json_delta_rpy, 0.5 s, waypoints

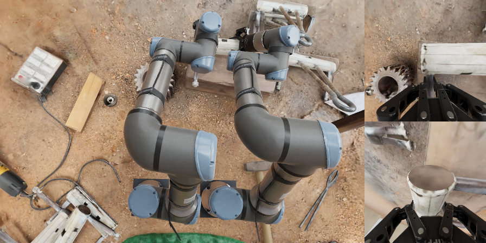R 664 -197 179, 28 53 -80, -95 4 -31, 71. L 610 -47 174, 7 9 -99, -4 -99 -10, 21. Camera 80 -1 1235, 22 1 -98, 2 -100 -1

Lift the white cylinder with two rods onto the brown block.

{"right": {"position": {"x": 0.2, "y": 0.2, "z": -1.0}, "rotation": {"roll": 0.1, "pitch": 0.0, "yaw": 0.0}, "grip": 0.61}, "left": {"position": {"x": 0.6, "y": 0.2, "z": -2.4}, "rotation": {"roll": 0.1, "pitch": 0.0, "yaw": 0.1}, "grip": 0.06}}
